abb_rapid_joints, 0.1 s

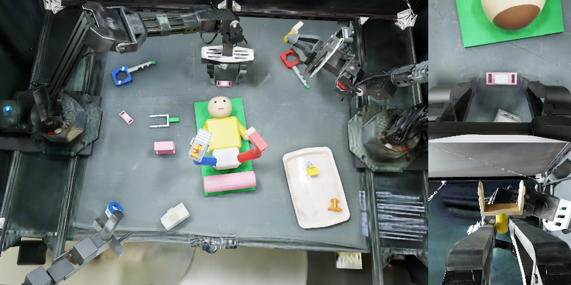R joints -36 -7 71 -4 -70 93, 196 -155 209, 52 85 9, 4 8 -100, 11. L joints 27 42 -21 -14 75 -61, 168 1 13, -26 -1 -96, -1 100 0, 65. Camera -292 25 909, 28 0 -96, 5 -100 1
T_ROB_R: MoveAbsJ [-36.2,-6.6,71.1,-4.0,-70.3,92.6], vmax, fine, tool0;
T_ROB_R: g_MoveTo 11.1;
T_ROB_L: MoveAbsJ [26.8,41.6,-21.2,-14.2,74.9,-60.7], vmax, fine, tool0;
T_ROB_L: g_MoveTo 64.7;

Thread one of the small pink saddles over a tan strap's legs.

T_ROB_R: MoveAbsJ [-36.4,-5.4,71.8,-3.7,-69.9,92.6], vmax, fine, tool0;
T_ROB_R: g_MoveTo 0.0;
T_ROB_L: MoveAbsJ [26.6,41.1,-20.2,-14.1,74.3,-60.6], vmax, fine, tool0;
